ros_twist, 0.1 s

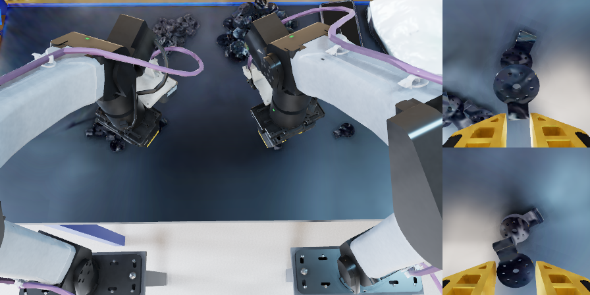R 238 -121 48, -4 -2 -100, 42 -91 0, 27. L 246 136 49, 0 -1 -100, -56 -83 0, 13. Camera -12 -23 701, 33 2 -95, -2 -100 -3

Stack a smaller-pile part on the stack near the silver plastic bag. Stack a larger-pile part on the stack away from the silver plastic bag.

right_twist: {linear: {x: -0.001, y: -0.002, z: -0.037}, angular: {x: -0.02, y: -0.02, z: 0.02}}
right_gripper: {position: 0.021}
left_twist: {linear: {x: -0.003, y: 0.002, z: -0.051}, angular: {x: 0.01, y: 0.03, z: 0.01}}
left_gripper: {position: 0.007}
